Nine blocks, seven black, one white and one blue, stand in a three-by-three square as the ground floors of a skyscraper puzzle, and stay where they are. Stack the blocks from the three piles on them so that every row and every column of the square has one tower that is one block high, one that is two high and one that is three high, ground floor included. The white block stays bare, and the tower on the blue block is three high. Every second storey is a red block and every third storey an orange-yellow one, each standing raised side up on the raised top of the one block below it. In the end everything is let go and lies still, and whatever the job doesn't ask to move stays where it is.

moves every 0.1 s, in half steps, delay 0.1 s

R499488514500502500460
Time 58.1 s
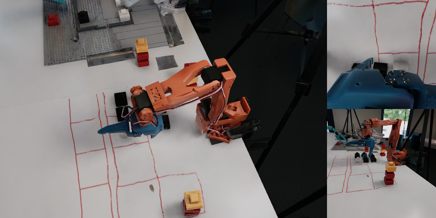C559 R489656325502600504598497517114

R501472526500500500460
R510450557498496500460
R516434579496492502460
R530434591499496526472
R540440598507498548486
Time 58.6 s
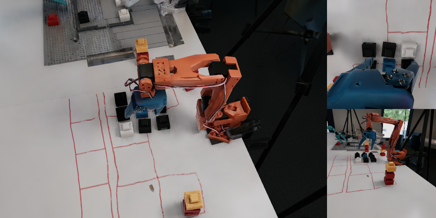C559 R492644341496600503598504520047

R553460599518506538500
R556476597527512523500
R565490586522512502500
R575498579515514486500
R573516563493510471500
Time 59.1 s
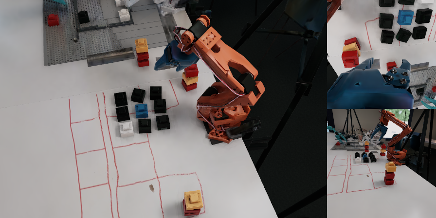C559 R508638366483596522598514515045

R567530549470506467500
R544532532467502475500
R524526518474500487500
R511514507487498493500
R502502502
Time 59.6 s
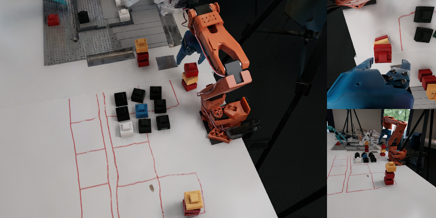C559 R519646373503600499599498510045

hold
hold
R500508496502494500500
R497518494502492500500
R498526496500494500500
R500528498
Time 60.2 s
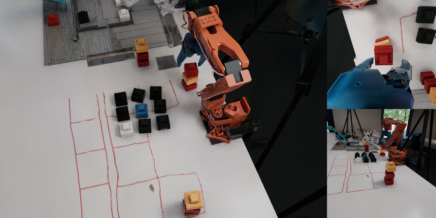C559 R519649373502600499599498511045

R500522498
R498514498
R498506500
hold
hold
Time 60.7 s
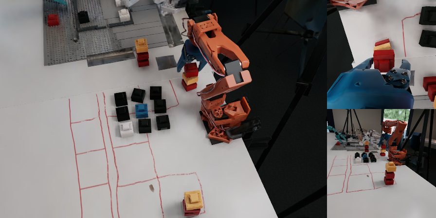C559 R519653373503600499599497511045

hold
R498498500502496502472
R498498500502496500472
R498500500502498500481
R500500500500500500488
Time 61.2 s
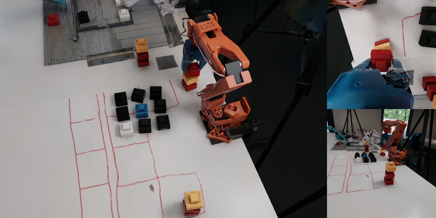C559 R519652373502600500599498512030

R500500500500500500488
R500500500500500500488
R490492499
R482484498498498498490
R449488497498494498490
R421496496500488500490
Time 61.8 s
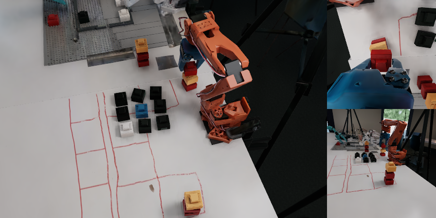C559 R513650373502600501599498515030

R404502482498486498490
R393502475498490496490
R388504465498492496490
R389506455
R402520452
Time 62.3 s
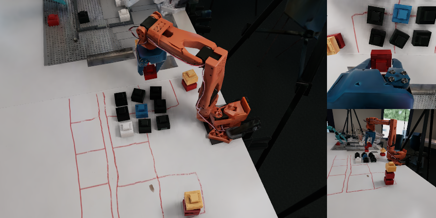C559 R485650366502600502597498523030

R415534453500502496490
R444536466500504498490
R466532481
R485518493
R498508496
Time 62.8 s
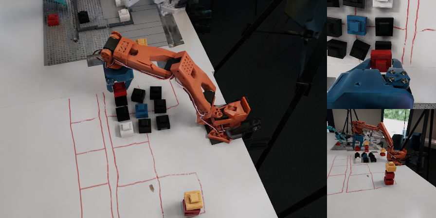C559 R471657359503600502597497523030

R502502500
hold
R500510500
R504518500500502502490
R504516500
R500508500
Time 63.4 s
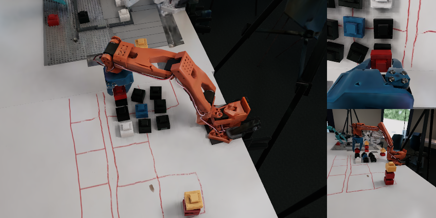C559 R471660359502600502597497523030

R500506500
hold
hold
hold
R502502500500502498516
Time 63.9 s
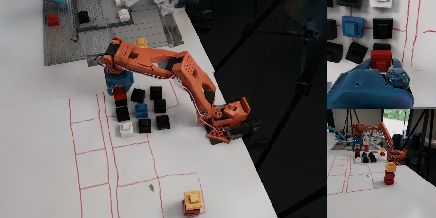C559 R471660359501600502597499523030

R502502500500502498515
R500500500500500500512
hold
hold
hold
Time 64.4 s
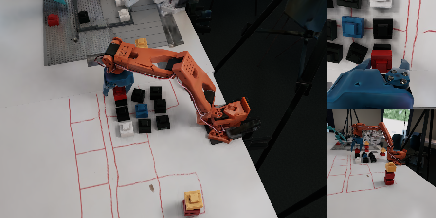C559 R471660359501600502597498522044

hold
R505484512500502502500
R511468525503504506500
R515448551505504514500
R520434574508502517500
R523428590517504526500
R526426600528504533500
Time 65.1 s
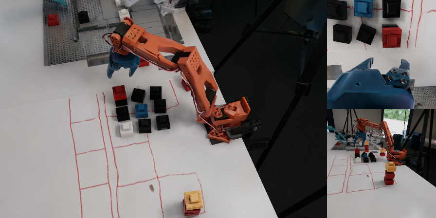C559 R474650370493600506598505521044

R536442599529504527500
R538458599530504521500
R536490579521504506500
R532514561510504499500
R522526534499502494500
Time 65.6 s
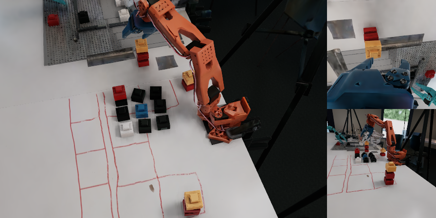C559 R483641393477593528596517522044

R512532515493500491500
R505520506495498494500
R505506506
R503498506
R503498506
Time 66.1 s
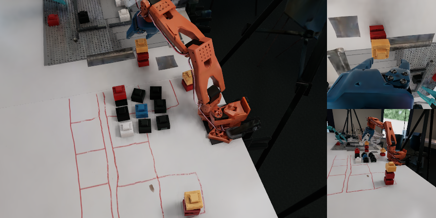C559 R484645394481595525597514522044

R504500504
R504502504
R502498504
hold
hold
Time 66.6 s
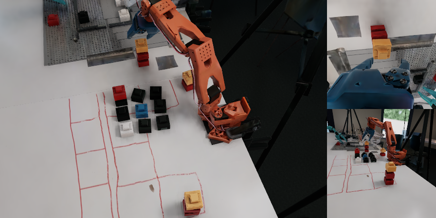C559 R485645395481595525597514522044

hold
R496508498496504500500
R491516495494508499500
R495530494489504495500
R499536494489498491500
R500528496493498495500
R498516498
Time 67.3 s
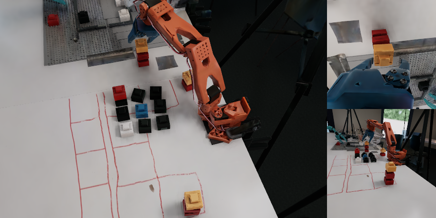C559 R484650395485597521598512519044

R500510496
R500504496
hold
hold
hold
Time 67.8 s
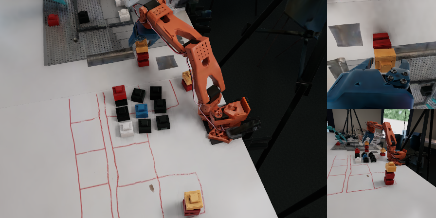C559 R485652395486597519598510518044

hold
R498498498500500500473
R498498500500500500473
R498500500500500500482
R500502498500500500487
R500500498500500500487
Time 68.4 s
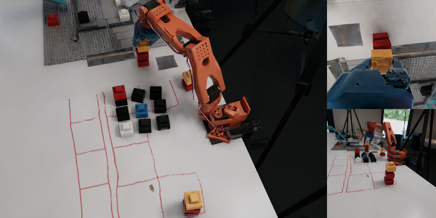C559 R485653395486597519598510519031

R498498500500500500487
R495488490
R492482479498498500490
R477480448496490500490
R466480423496484500490
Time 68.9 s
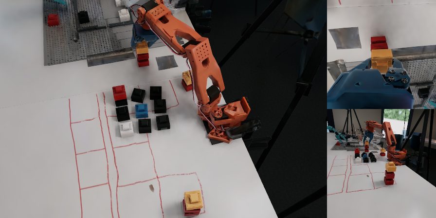C559 R482649390484597519597512522031

R459488400496476500490
R457496392496474502490
R463498399496474504490
R473498410496476502490
R482506442498486502490
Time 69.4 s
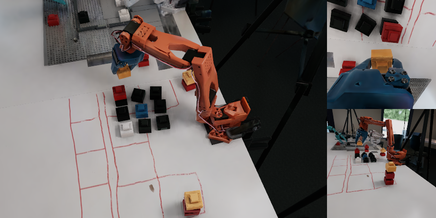C559 R472648364481598511589513543031

R491512469498492502490
R499506488
R498500496
hold
hold
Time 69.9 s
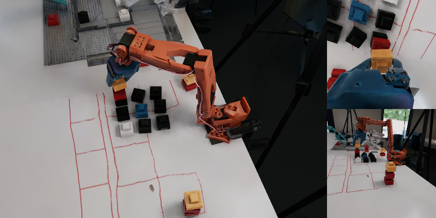C559 R471650360480598509588514546031

R498506500500500498490
R496512500500500496490
R500518500497500494490
R504522500497500494490
R502512500
R502506500
hold
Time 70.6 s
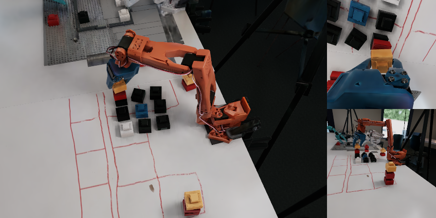C559 R471652360482598509588512546030

hold
hold
hold
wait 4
R500500500500500500515
R500500500500500500515
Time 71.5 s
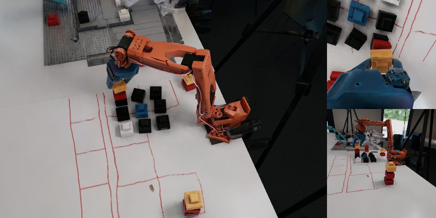C559 R471652360482598509588512546032

R500500500500500500512
hold
hold
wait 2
R503484510500502500500
R506468519502504500500
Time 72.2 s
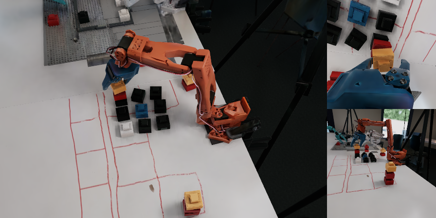C559 R471652360483598508588511546044

R506460554504510502500
R507462590506516503500
R528482616511520505500
R546498630515522508500
R556512613512522503500
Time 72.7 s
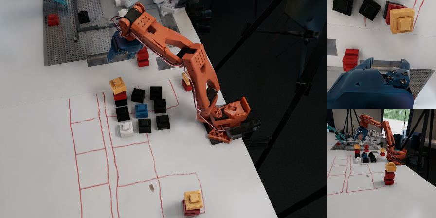C559 R476646383481597517593512535044

R560522590506518495500
R541530550497512492500
R522536520491506491500
R509520505495500494500
R504506504
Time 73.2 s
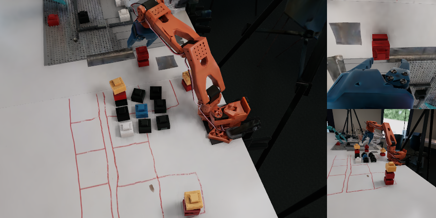C559 R484653394487598517596508526044

R503496506
R502496504
R502496504
R503496506
R502496504
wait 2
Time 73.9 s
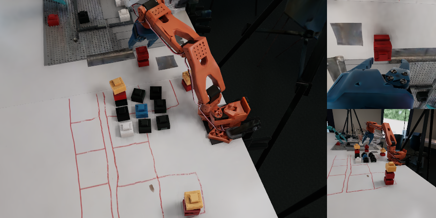C559 R485653394488598517596507526044

hold
R500510500498500498500
R500520500496500496500
R500530498493500495500
R500534500495500494500
R500524500
R502516498498500498500
R500510500
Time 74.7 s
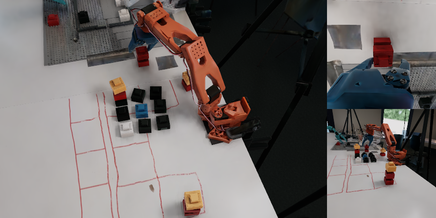C559 R484658395489598515596506526044

R500506500
hold
hold
R500502500500500500473
R500502500500500500473
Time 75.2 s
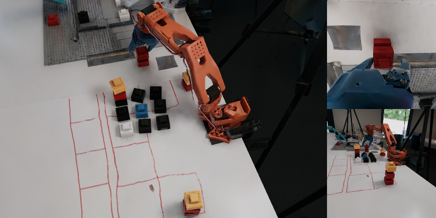C559 R484659395489598515596506526036

R500502500500500500482
R502502498500500500487
R502502498500500500487
R500500500500500500487
R493480487500498500490
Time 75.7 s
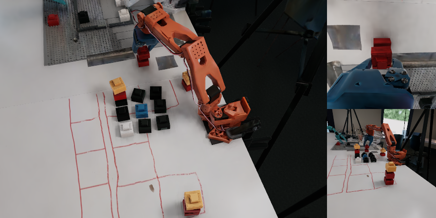C559 R484659395489598516596507526031

R483460474500496502490
R472438441498492502490
R461420412501486506490
R461418391503480512490
R466420383503478514490
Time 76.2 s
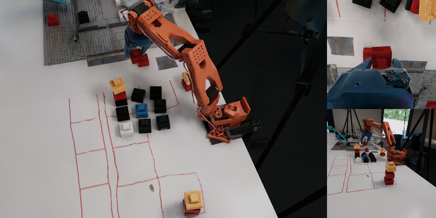C559 R478645379486598513593509535031

R473436378502476518490
R476450382502474522490
R485482399497476506490
R496514418493482489490
R499542450494490484490
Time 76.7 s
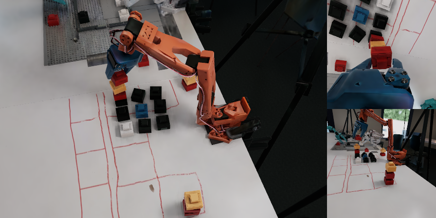C559 R473637352478597507584515552031

R498556476497494488490
R497562492
R497564494
R502550496
R500534496
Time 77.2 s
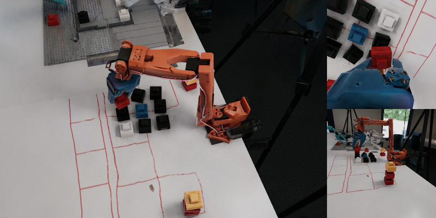C559 R474655349487599505584508554031

R497514494
R500500496
R498496496
R496496496
R496496496
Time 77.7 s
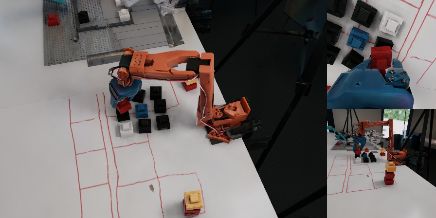C559 R474657349487599505584508554031

R496494496
R498496496
hold
hold
hold
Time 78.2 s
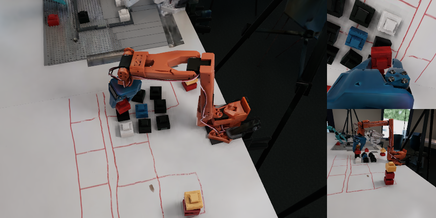C559 R473656349485599505584510554031

R500506500
R500512500
R500514500
R500512500
R502508500
R502506500
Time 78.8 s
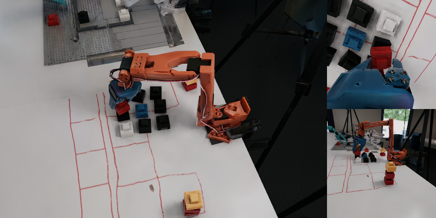C559 R473658349484599505583511554031

R502504500
hold
hold
hold
R500502500500500498515
R500502500500500500515
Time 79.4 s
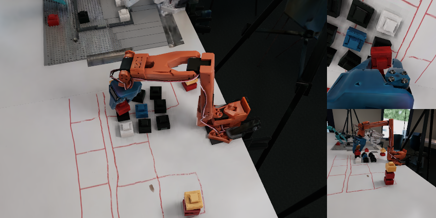C559 R473658349484599505583511554033

R500502500500500500512
hold
hold
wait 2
R502480504500502500500
R503458510500504502500
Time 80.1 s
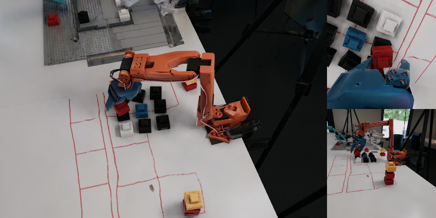C559 R474658349486599505584509554044

R503440508
R500428504
R500438518498520502500
R501452530496536502500
R505478552494560501500
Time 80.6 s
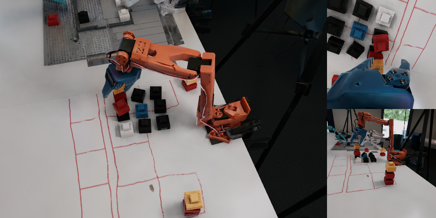C559 R473643351484599506590512543044

R509494569492580501500
R514500579490590501500
R516498581490592503500
R517498583493592509500
R517498583495592515500
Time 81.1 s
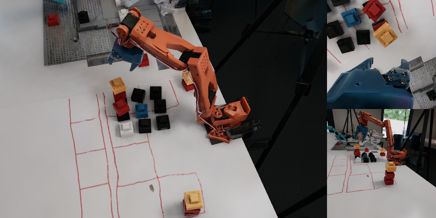C559 R476643371486599510592516463044

R521520582493590511500
R527540582491590507500
R528558578490584503500
R530568571488578501500
R523560548492552499500
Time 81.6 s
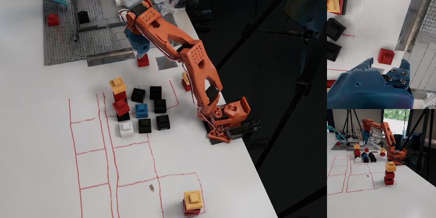C559 R482654390491599511535514407044

R517546526494530499500
R509522513498514498500
R509508505
R504498504
R503498506
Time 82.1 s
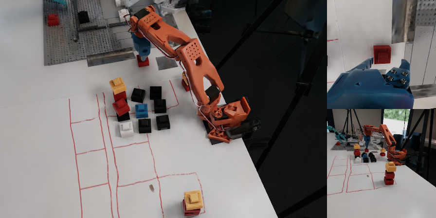C559 R483660393492599510524512404044

R503498506
R504498504
R504500502
hold
hold
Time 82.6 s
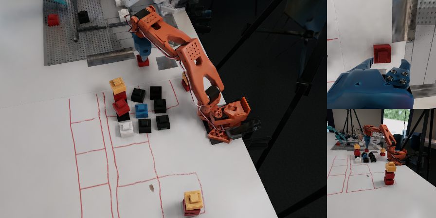C559 R484660394492599511523512403044

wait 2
R498508502
R496516502498500498500
R500528500496500496500
R504538496493500495500
R502526498
R504526496495500494500
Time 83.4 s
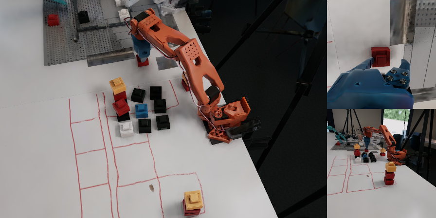C559 R482663395490599512523514404044

R505524493493500495500
R507524491493500493500
R509522491493500493500
R509522491493500493500
R507522491493500493500
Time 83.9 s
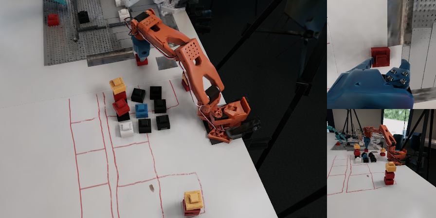C559 R482663395489598514522516404044

R509522491491500493500
R507520491493500493500
R507518493493500495500
R505516493495500494500
R506512495495500494500
R506512495495500494500
R506514495495500494500
R505514493495500494500
R503512494496500496500
R506512495495500494500
R506514495495500494500
R505514493495500494500
R505512493495500494500
R506512495495500494500
R501480492500498498500
R495448488502498502500
R495456490
R488464505509500511500
